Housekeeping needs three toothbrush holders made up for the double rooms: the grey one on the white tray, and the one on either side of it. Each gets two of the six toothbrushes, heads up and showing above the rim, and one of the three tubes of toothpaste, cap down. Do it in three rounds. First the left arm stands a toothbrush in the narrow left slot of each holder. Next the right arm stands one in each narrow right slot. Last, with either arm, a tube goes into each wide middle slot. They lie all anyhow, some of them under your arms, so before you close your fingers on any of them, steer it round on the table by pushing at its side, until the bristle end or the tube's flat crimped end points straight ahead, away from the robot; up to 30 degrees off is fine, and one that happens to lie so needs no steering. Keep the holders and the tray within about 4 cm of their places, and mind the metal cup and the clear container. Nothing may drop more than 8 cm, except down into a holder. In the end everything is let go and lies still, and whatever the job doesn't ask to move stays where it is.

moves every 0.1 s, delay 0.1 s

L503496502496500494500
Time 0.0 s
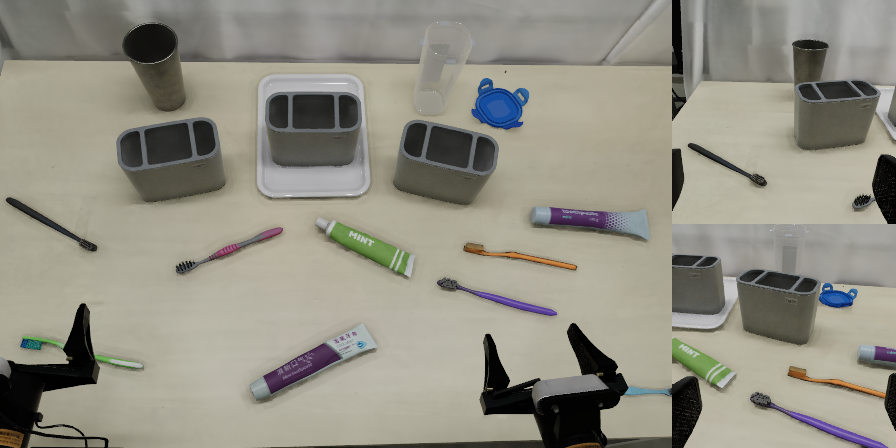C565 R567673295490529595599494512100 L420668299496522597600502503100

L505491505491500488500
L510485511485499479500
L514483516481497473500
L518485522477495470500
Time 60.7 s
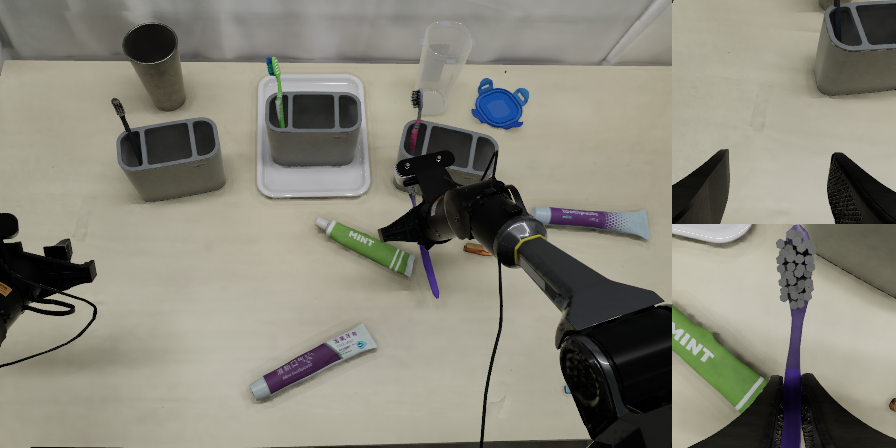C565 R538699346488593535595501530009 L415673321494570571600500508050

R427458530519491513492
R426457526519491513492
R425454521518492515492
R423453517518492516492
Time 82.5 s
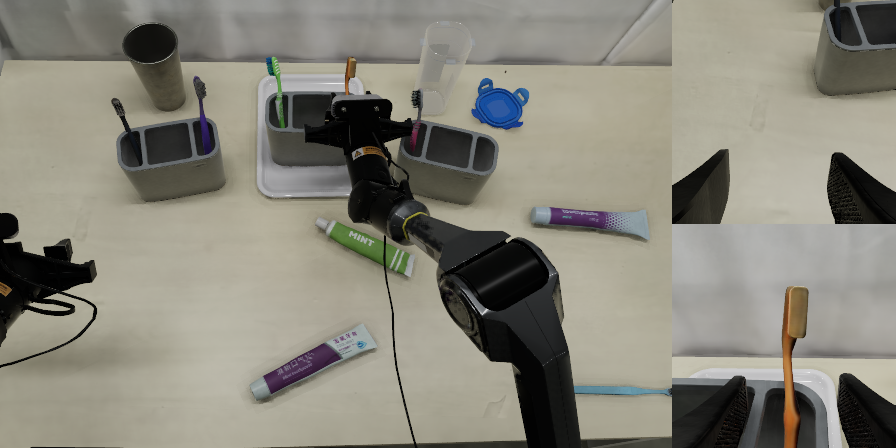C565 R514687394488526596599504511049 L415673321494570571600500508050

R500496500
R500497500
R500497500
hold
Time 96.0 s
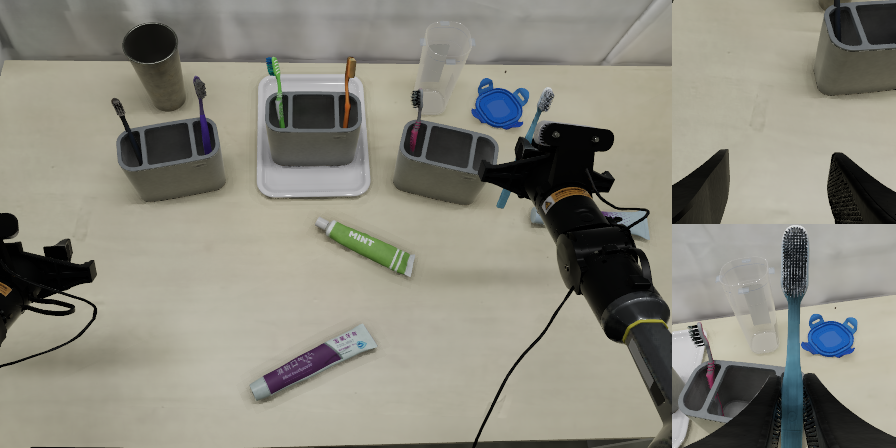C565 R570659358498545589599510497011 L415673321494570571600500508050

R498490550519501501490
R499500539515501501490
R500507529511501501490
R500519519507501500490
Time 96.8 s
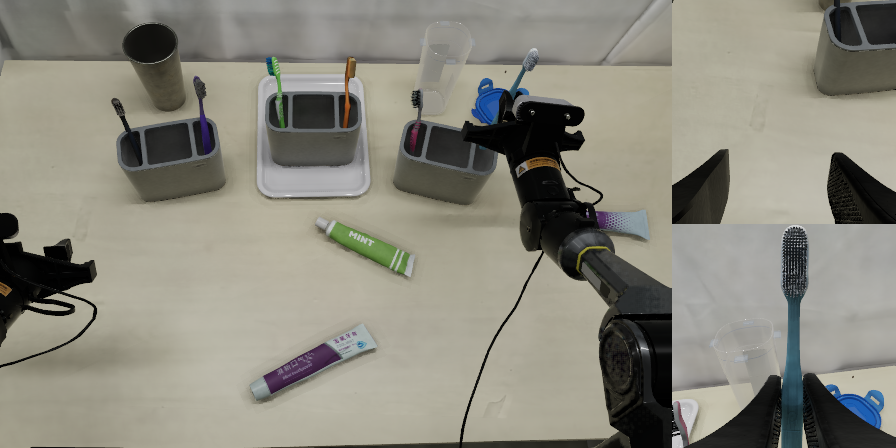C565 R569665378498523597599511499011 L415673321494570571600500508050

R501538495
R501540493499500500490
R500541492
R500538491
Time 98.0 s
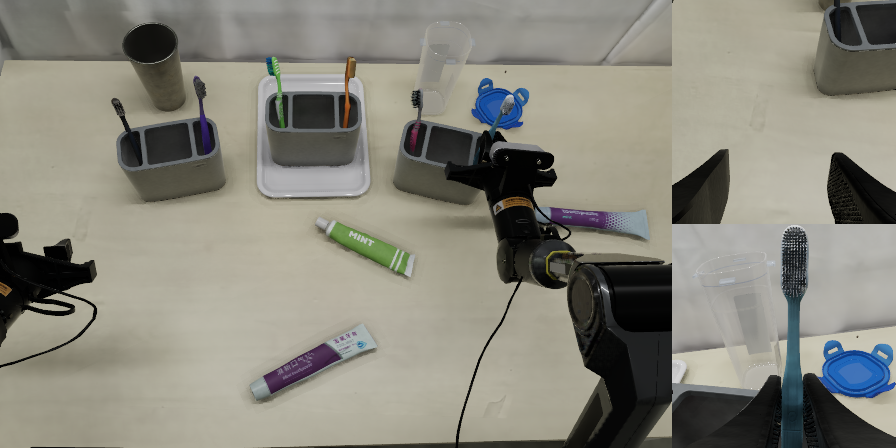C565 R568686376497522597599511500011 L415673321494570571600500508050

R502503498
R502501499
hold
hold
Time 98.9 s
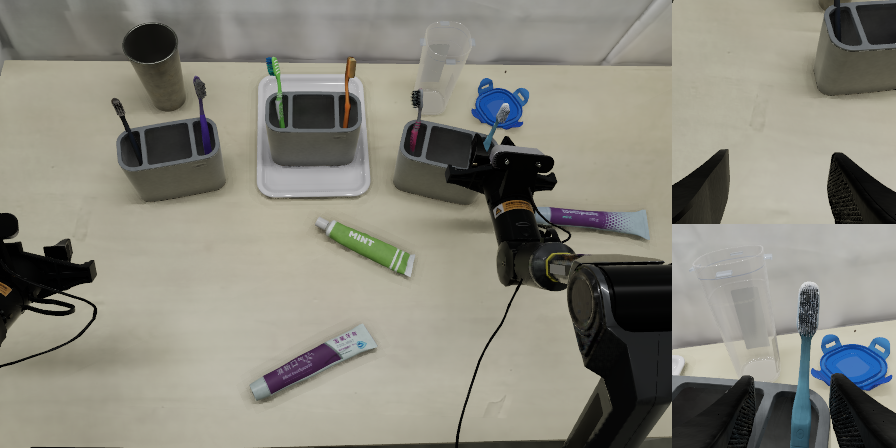C565 R568687375498523597599512499044 L415673321494570571600500508050

hold
hold
hold
hold
R501494485499500500515
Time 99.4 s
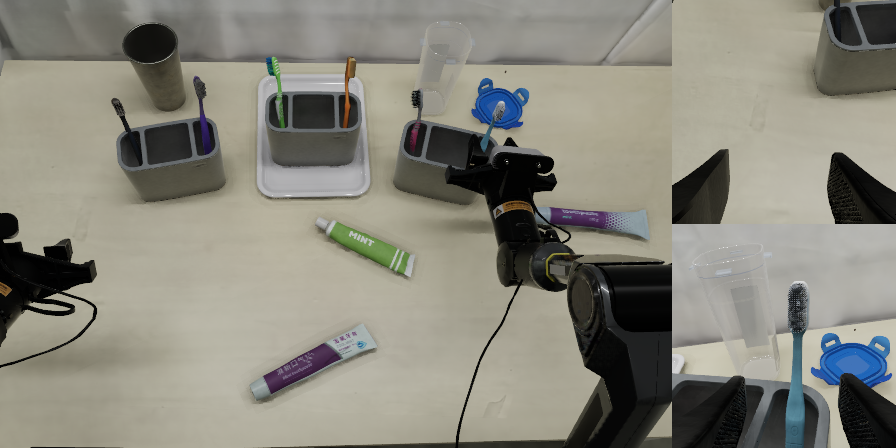C565 R568687375498524597599512499050 L415673321494570571600500508050

R502489470497500500515
R506487465490501501508
R509486468484502502500
R518492488478506506500
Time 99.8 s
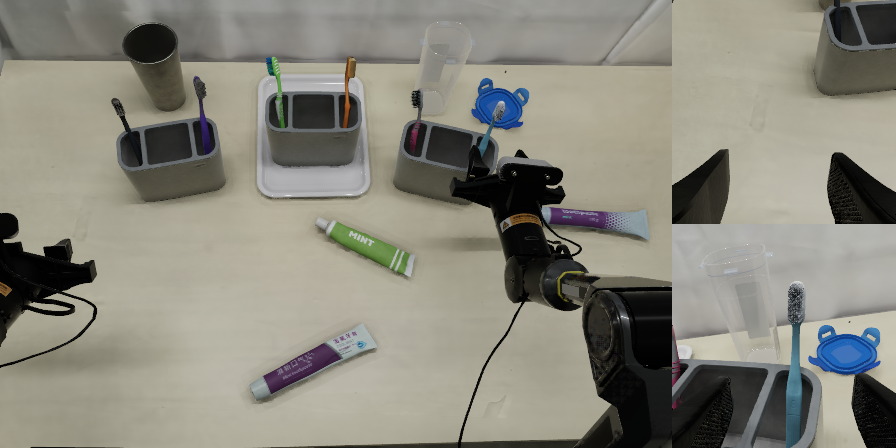C565 R569683366498529596599512498064 L415673321494570571600500508050

R524497504474510509500
R533501519472515513500
R538501526473518516500
R542505524473522517500
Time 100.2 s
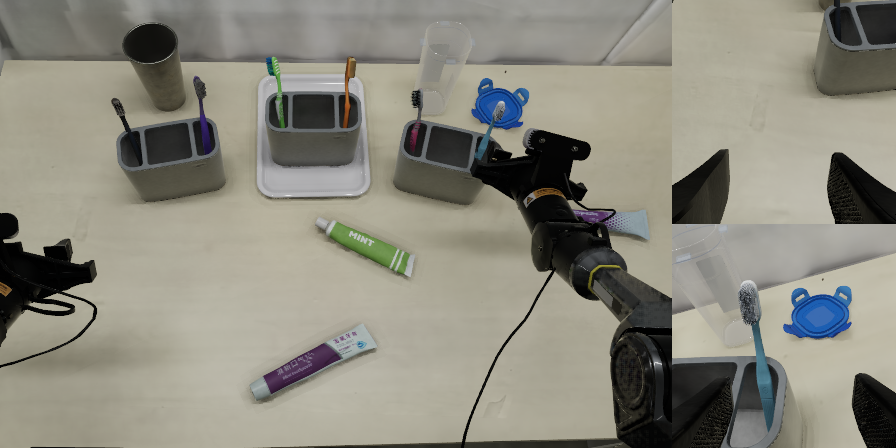C565 R577681368503553585597520484065 L415673321494570571600500508050

R544515519471523518500
R544524508470524517500
R542527500470523516500
R538529490470524516500
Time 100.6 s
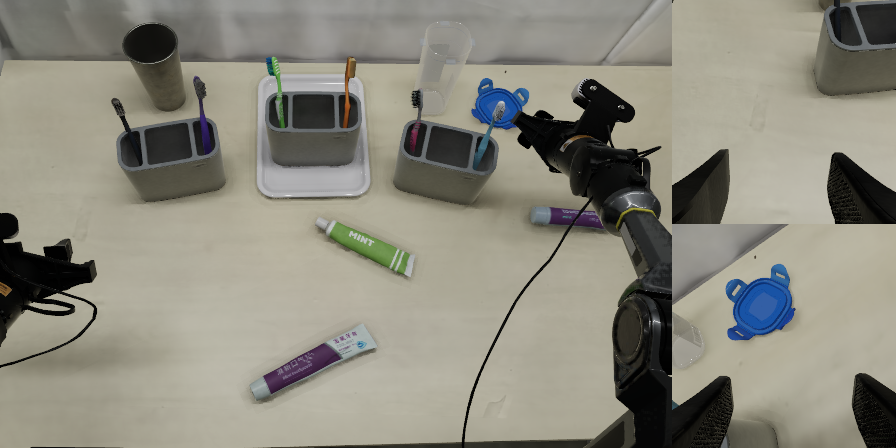C565 R591684374510576564584528453065 L415673321494570571600500508050

R535530484470525516500
R532532476470525515500
R528533471469524514500
R521535468471521513500
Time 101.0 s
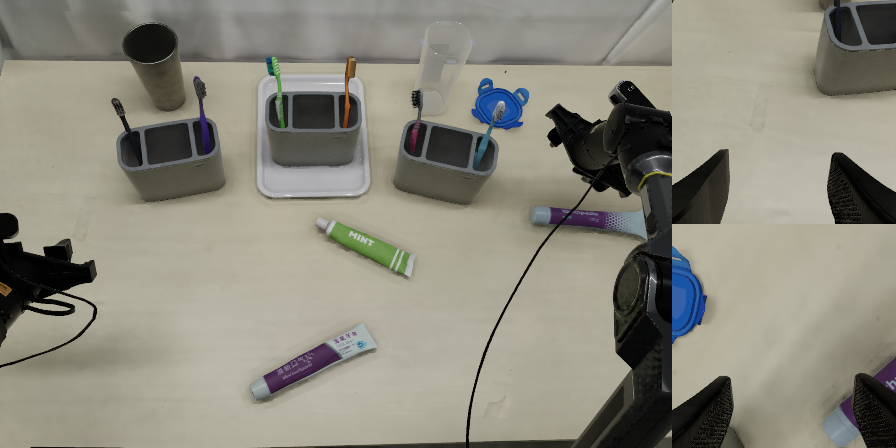C565 R603693369510593535563521425065 L415673321494570571600500508050

R515537466473518511500
R506534472480512508500
R501529478486508506500
R499518488492504504500
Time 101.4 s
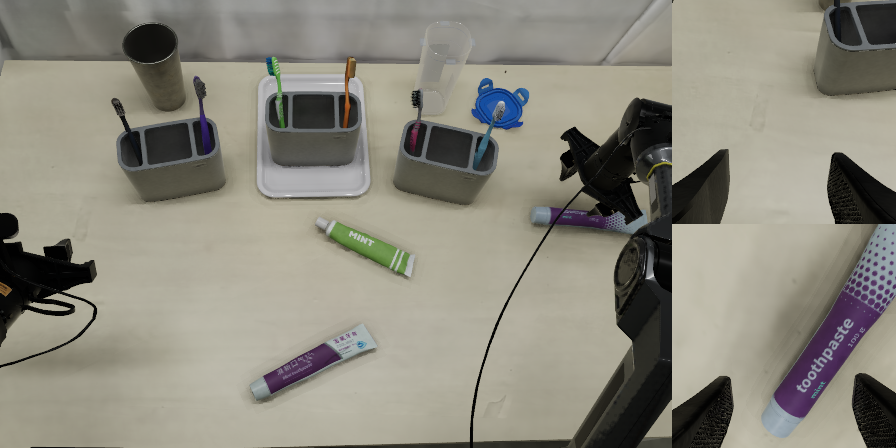C565 R608704359504600508547505412065 L415673321494570571600500508050

R498509493496502503500
R498505495497502502500
R498504496498502502500
R498504496497502502500
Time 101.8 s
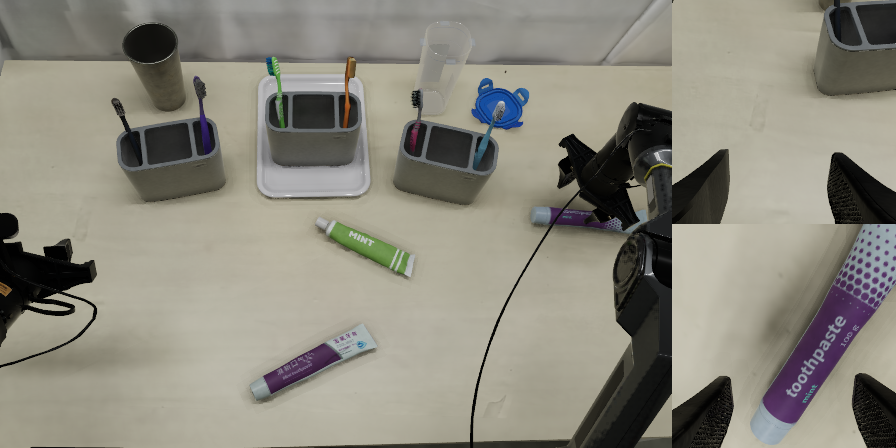C565 R608706358503600506546504411065 L415673321494570571600500508050

R498504496497501502500
R499503496
R500501498
hold
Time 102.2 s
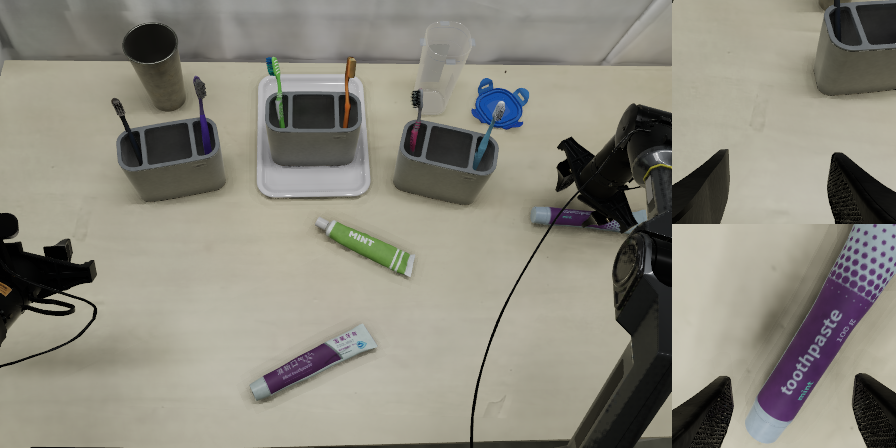C565 R608707357501600503545502411065 L415673321494570571600500508050

hold
hold
hold
hold
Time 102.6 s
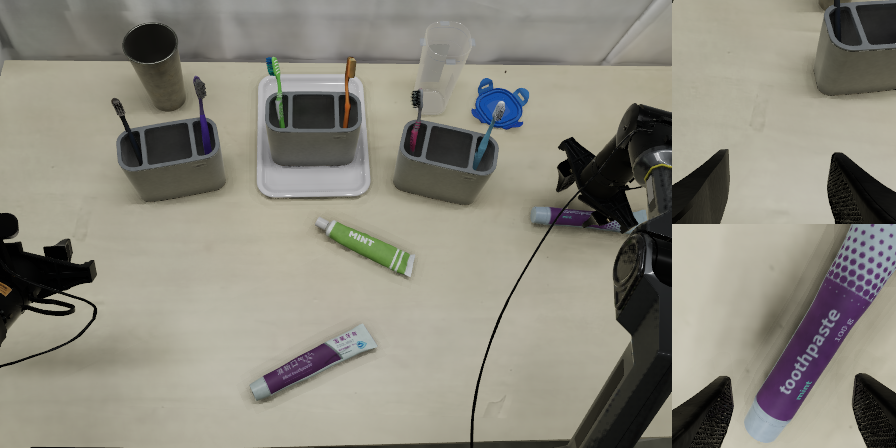C565 R608707357501600503544502410065 L415673321494570571600500508050

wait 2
R500514499498500500507
R499527498497500501507
R499531498497500501500
R500528499
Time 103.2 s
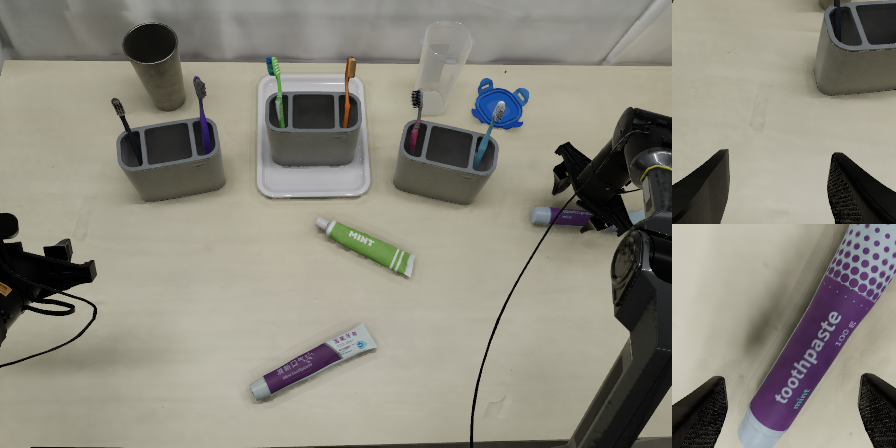C565 R608712356500600500544500410071 L415673321494570571600500508050

R500519496
R500512493
R499507485500497500500
R500503479501494499500
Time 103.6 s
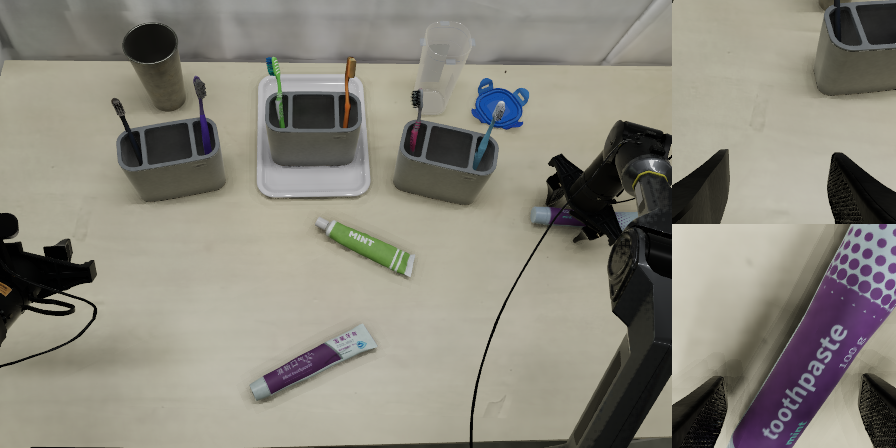C565 R607718355499600498544499410071 L415673321494570571600500508050

R502499470501485499500
R506497465502479499500
R511497461502474499500
R515497460502473499500
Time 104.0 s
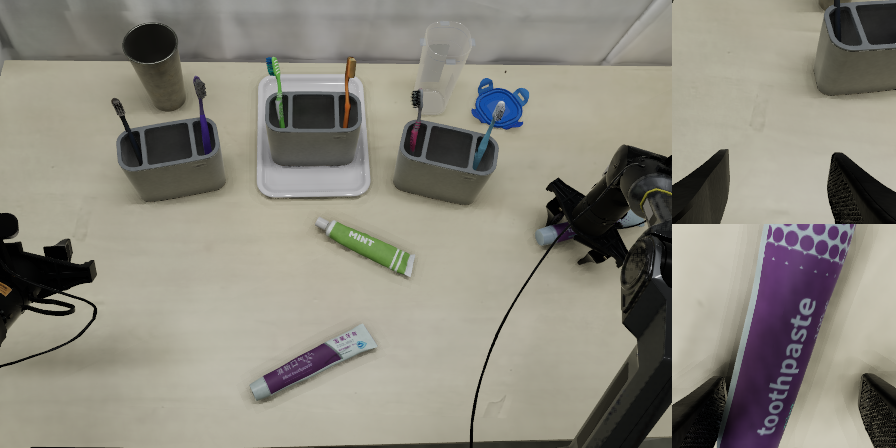C565 R608719344499600497557498418071 L415673321494570571600500508050

R520497462502472499500
R524497464502472499500
R528497467502473498500
R531497469502473498500
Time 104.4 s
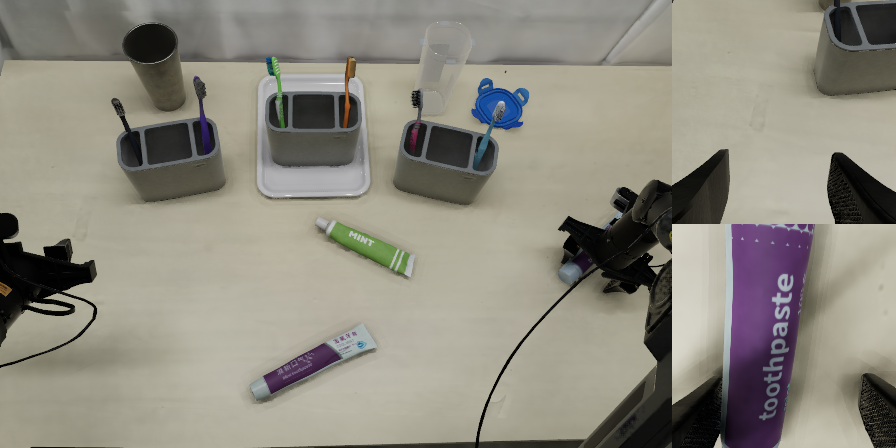C565 R614719331499600498578500438071 L415673321494570571600500508050

R535497473502473498500
R537497476501472498500
R540497481501473499500
R541497485501473499500
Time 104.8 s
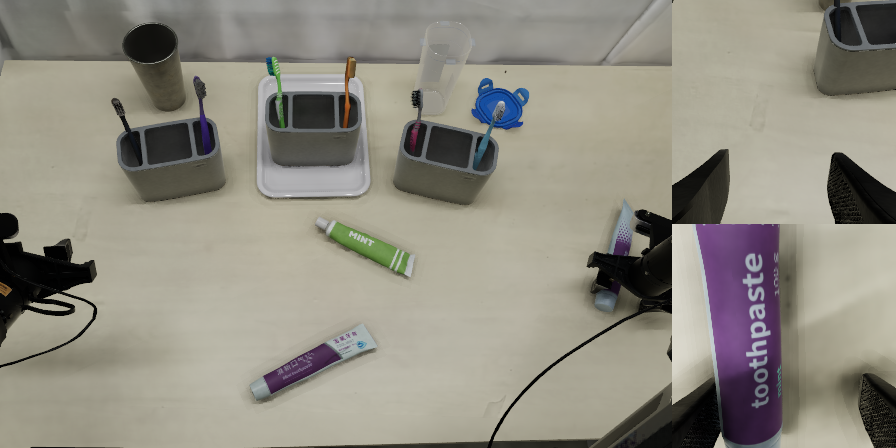C565 R625719322499600499593500463071 L415673321494570571600500508050

R543497491501474499500
R541499494500474499500
R533500497500480499500
R526500499500485500500
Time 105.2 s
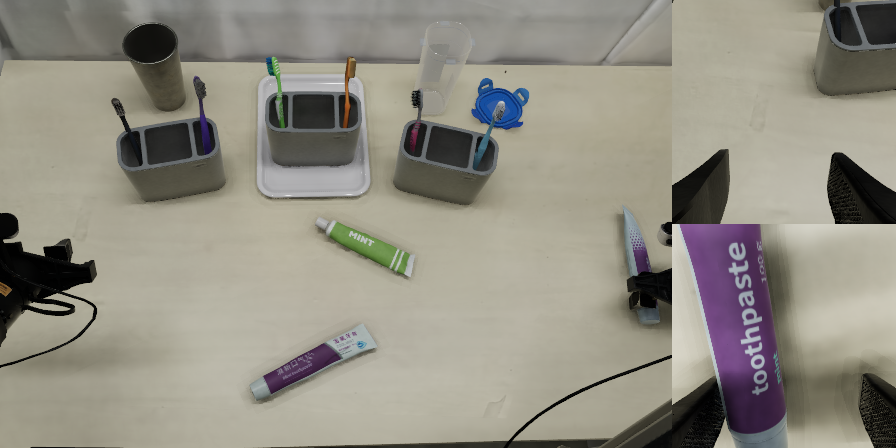C565 R639718319501600500599499489071 L415673321494570571600500508050

R510500506500491500500
R496500513500495500500
R488501527
R485500538
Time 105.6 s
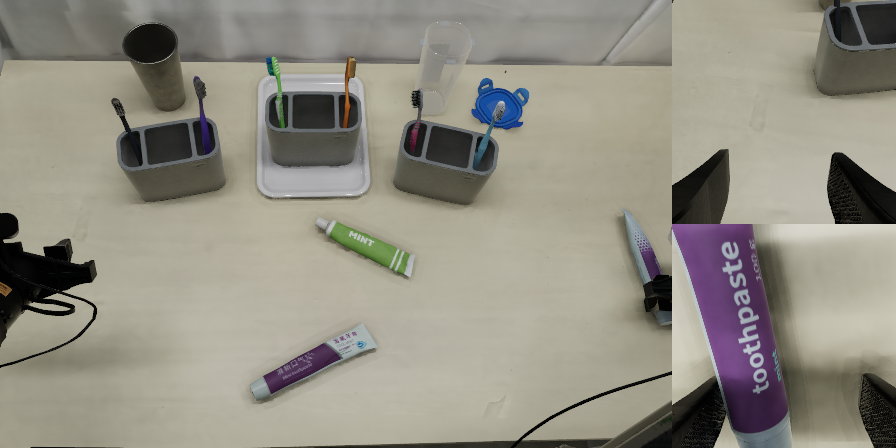C565 R644718320501600501600499498071 L415673321494570571600500508050

R485500545
R486500545
R488500539
R490501533
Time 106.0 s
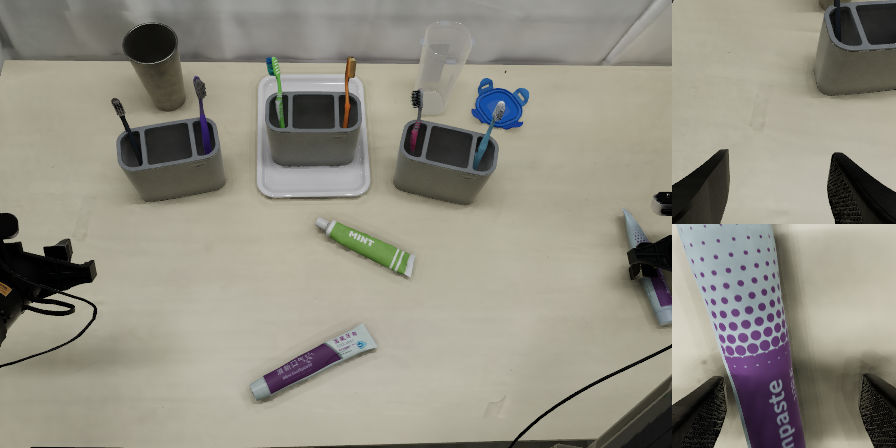C565 R641718335501600501600499499071 L415673321494570571600500508050

R493501520
R495500509
R496500503
R498500501
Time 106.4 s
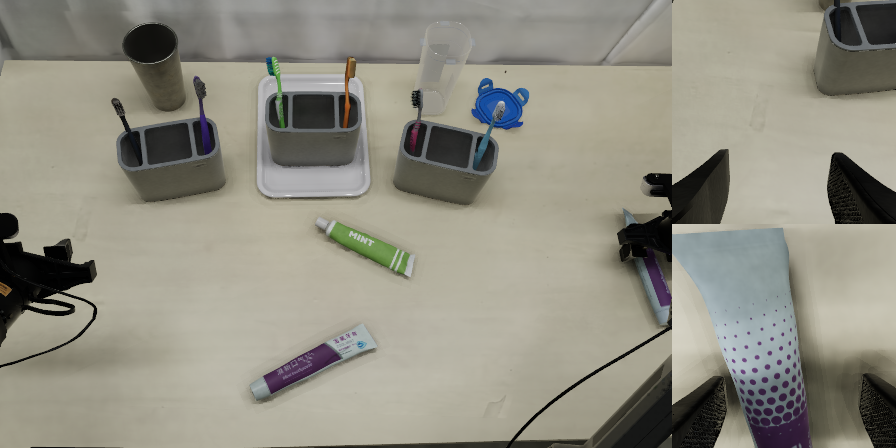C565 R639718341500600500600500499071 L415673321494570571600500508050

R498500502
R498500502
R498500501
hold
R495500502500490500460
R492500503500480500460
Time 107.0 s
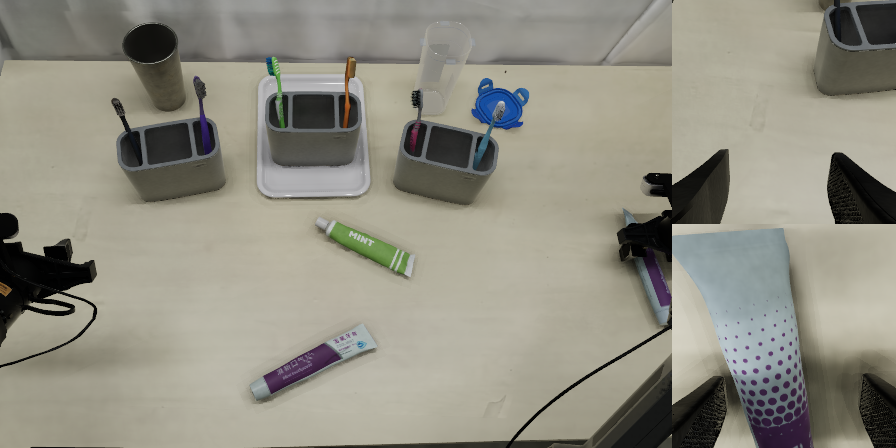C565 R639718341500600500600500499064 L415673321494570571600500508050

R493500502500482500460
R496500500500489500463
R498500499500496500469
R498500499500498500469
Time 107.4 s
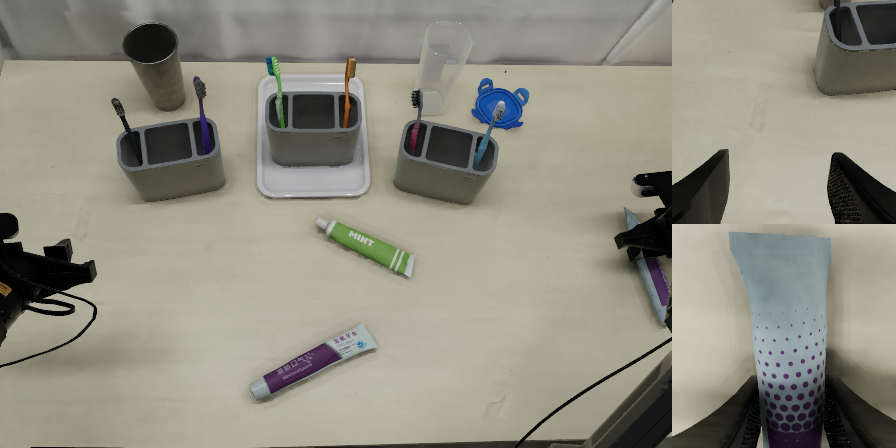C565 R637718342500600500599499514031 L415673321494570571600500508050

R492487505503498499470
R486474510505499497490
R470459521511500495490
R458448531517501492490
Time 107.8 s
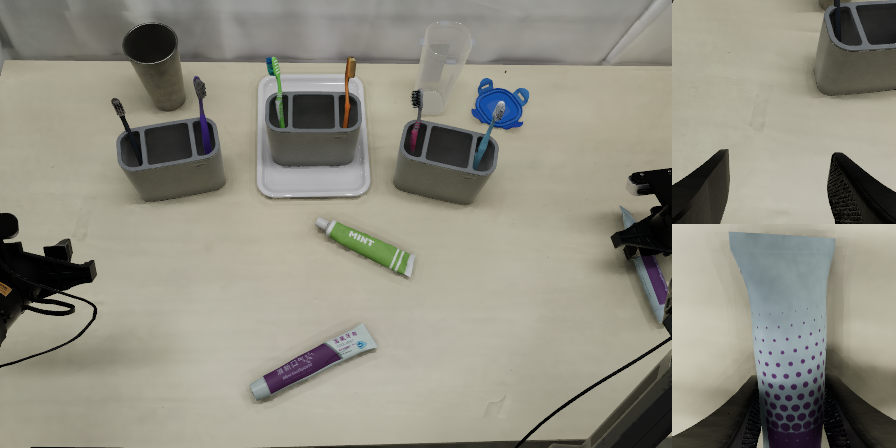C565 R634716343501600501599499516031 L415673321494570571600500508050

R447446535522502492490
R442448534524502494490
R439450529526502496490
R438451524527502498490
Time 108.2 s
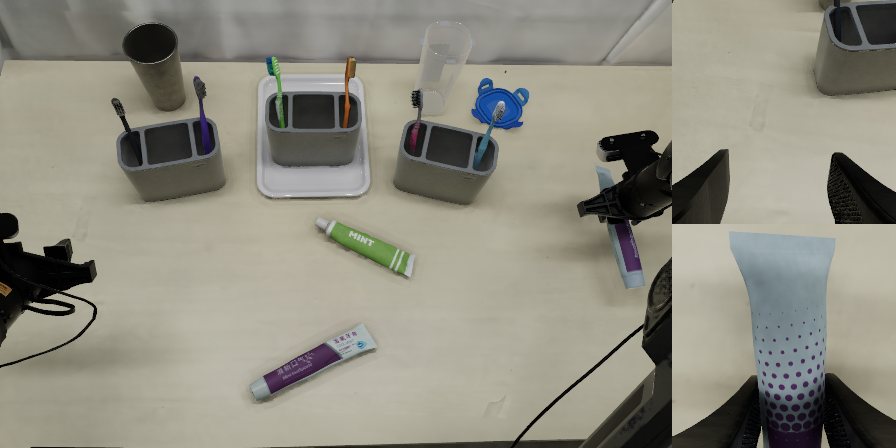C565 R616700353509597521598488514031 L415673321494570571600500508050

R436451518528502501490
R434451514528502504490
R433451508529501507490
R431451504529501509490
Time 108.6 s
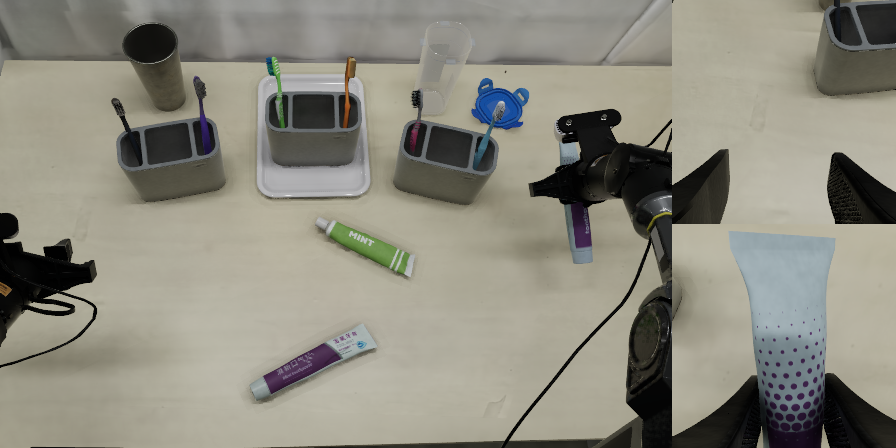C565 R595687358510588546598484510031 L415673321494570571600500508050

R432451499529499512490
R432451495529499514490
R441453492527497514490
R447455492525498516490
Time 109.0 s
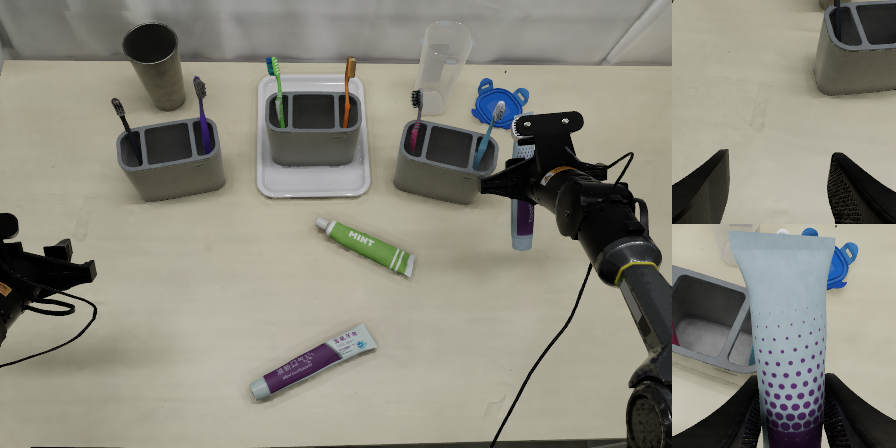C565 R571674357500573569599493508031 L415673321494570571600500508050

R461461498520497512490
R472466504516499510490
R486475505511500507490
R494482504507501504490
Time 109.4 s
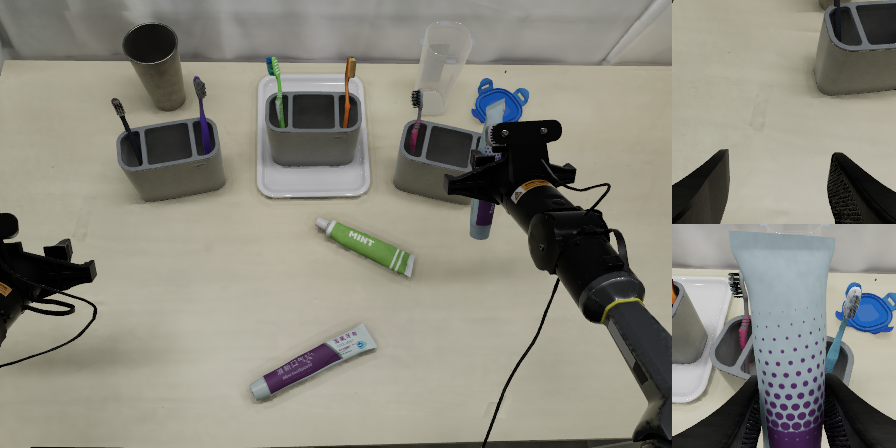C565 R558666356490559580599502511031 L415673321494570571600500508050

R498486503505501502490
R500488502505501502490
R501488502505501501490
R501488503505500501490
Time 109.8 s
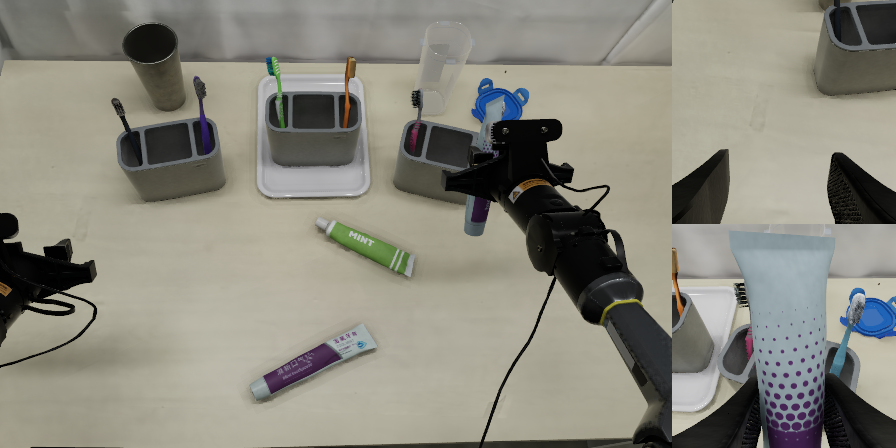C565 R558665356489558581599504510031 L415673321494570571600500508050

R500489502504500500490
R500493502503500500490
R500496501
R500498501
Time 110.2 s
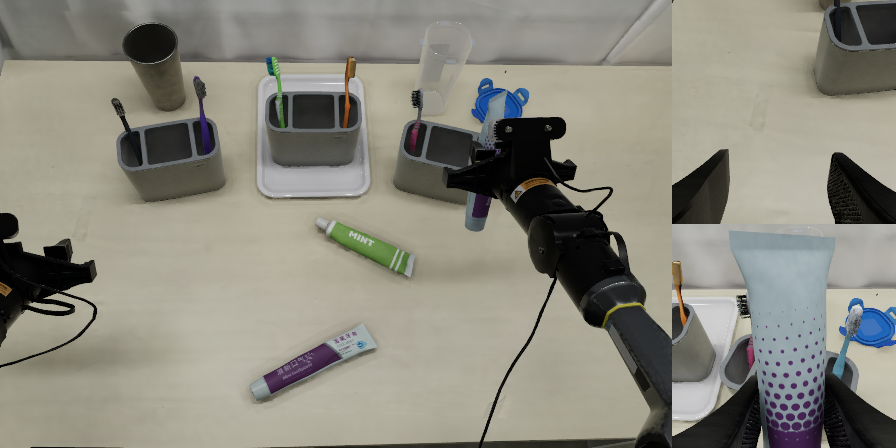C565 R558662357489555583599504510031 L415673321494570571600500508050

hold
hold
hold
R498490513507500501490
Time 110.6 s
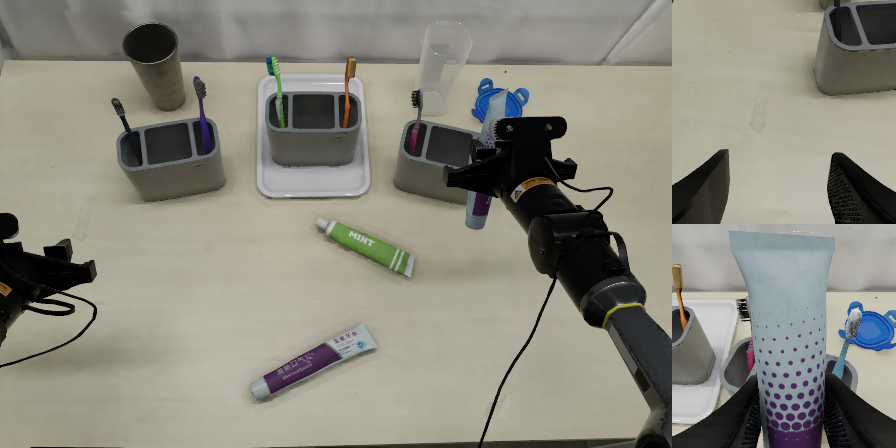C565 R558662357489554583599504510031 L415673321494570571600500508050

R497480526515500502490
R494472540523500504490
R492469548527500505490
R491477547525500505490
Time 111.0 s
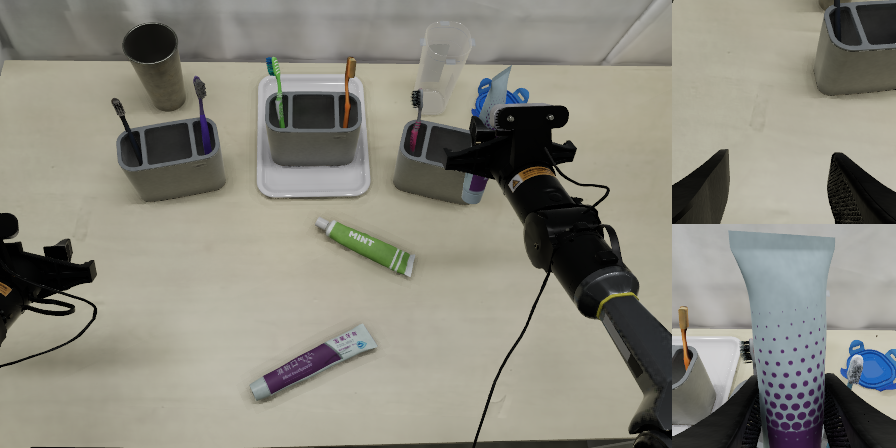C565 R557656365488539591599504511031 L415673321494570571600500508050

R492485542521500504490
R494500534515500503490
R496510528510500502490
R497523520506500501490
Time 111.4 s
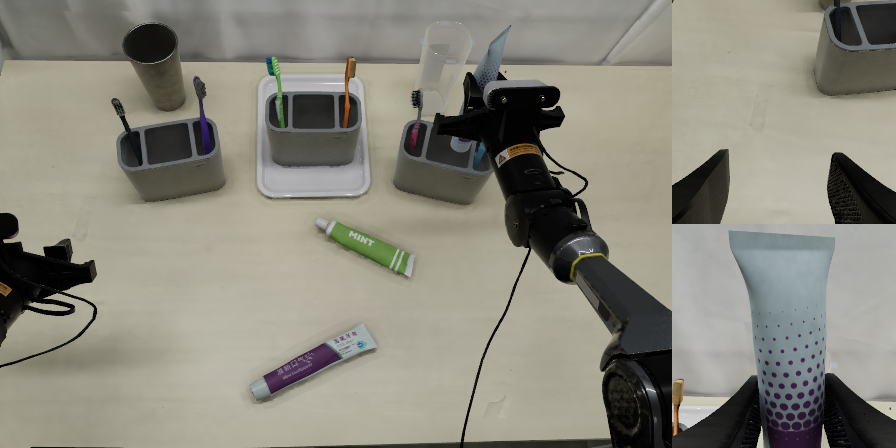C565 R555653377488518598599505512031 L415673321494570571600500508050

R498531514503500501490
R498533508
R499535504
R499539501
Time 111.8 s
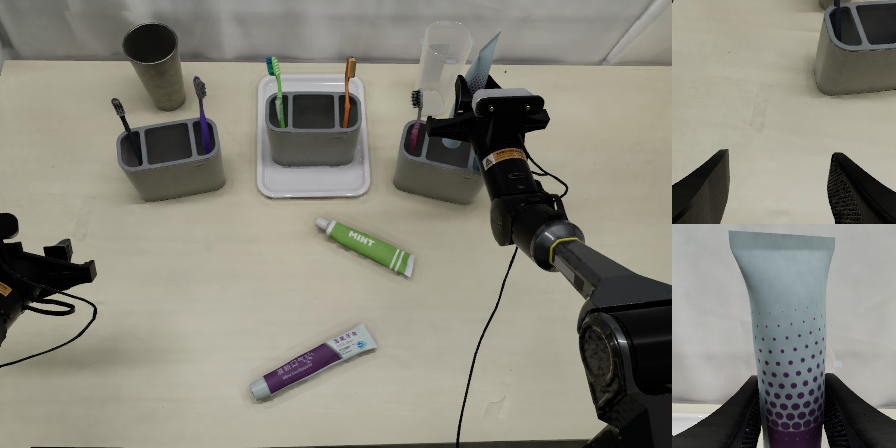C565 R555661382487513598599505512031 L415673321494570571600500508050

R499542499
R499544498
R499545497
R499541496
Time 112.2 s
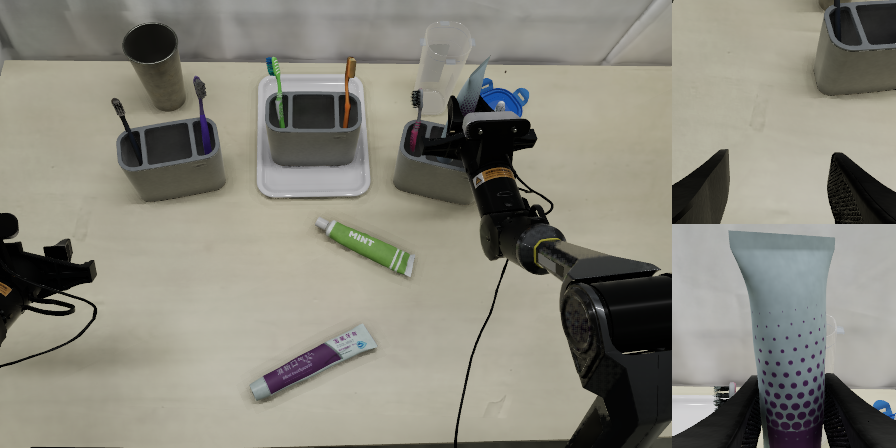C565 R555673381487513598599505512031 L415673321494570571600500508050

R500537496
R500524497
R501514498
R501508499
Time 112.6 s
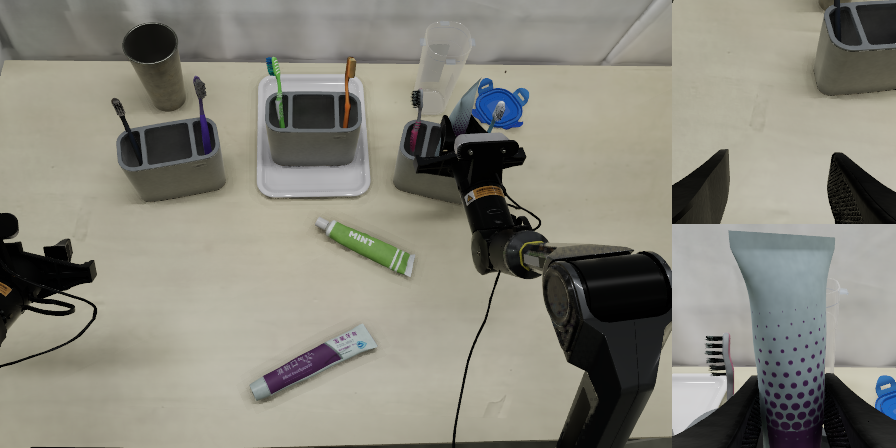C565 R554682380487513598599505512031 L415673321494570571600500508050

R501507499
R501507499
R501508499
R501507499
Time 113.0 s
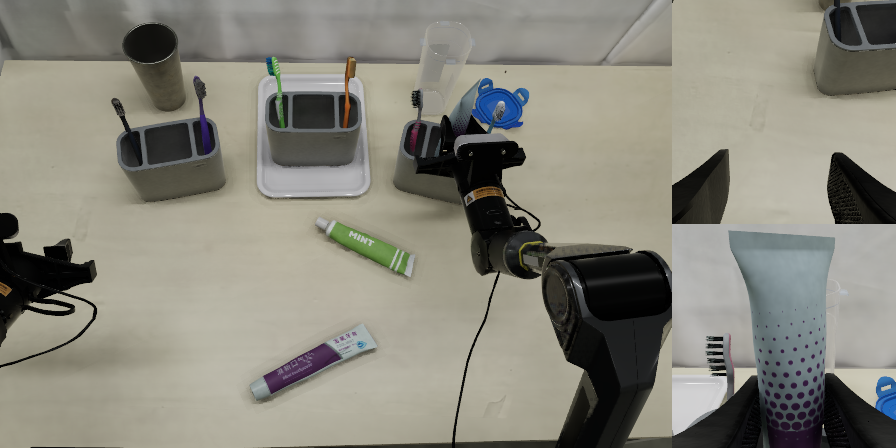C565 R554682380487512598599505513031 L415673321494570571600500508050

R501505499
R501502500
hold
hold
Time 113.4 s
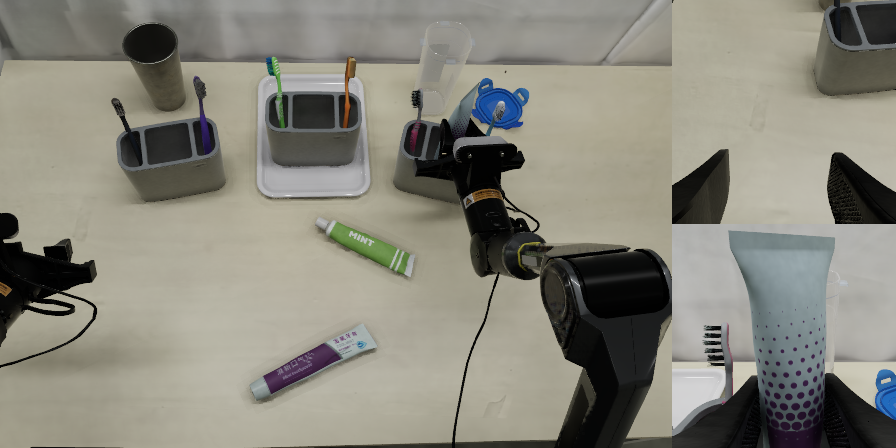C565 R554683380487514598599505512031 L415673321494570571600500508050

hold
R500500499500500500526
R500500499500500500526
R500500499500500500521
R500502498
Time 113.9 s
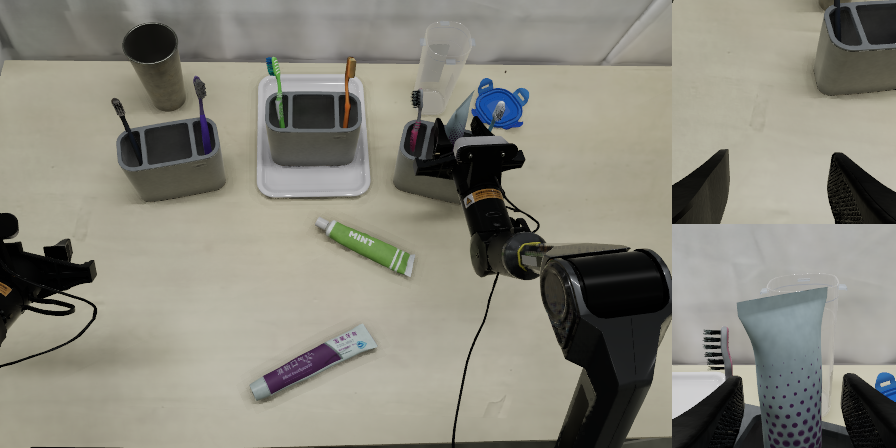C565 R554683380487513598599505512054 L415673321494570571600500508050

R500502498
R500502499
hold
hold
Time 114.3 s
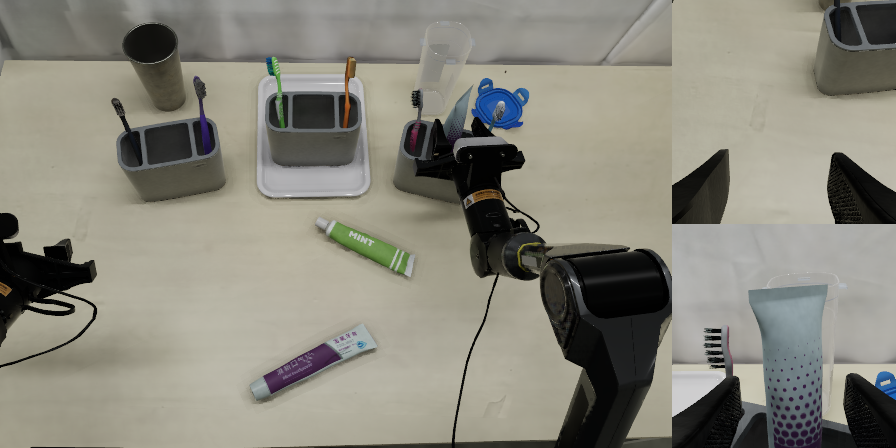C565 R554683380487513598599505512055 L415673321494570571600500508050

hold
R503496485498500499500 L515501508497505499522
R506491470497500499500 L529501515493510498522
R517481454490502498500 L550503522487516497511
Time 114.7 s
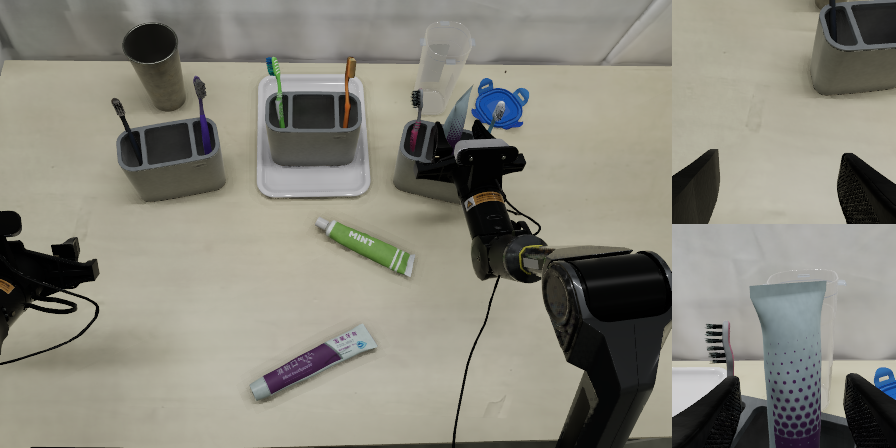C565 R555683377487515598599505512055 L418673322497571571600499505066

R526474446484504496500 L563505525483520497500
R535474442480506495500 L572509521482522499500
R544479440478508494500 L576513515481522500500
R546489436477510495500 L578516507482521502500
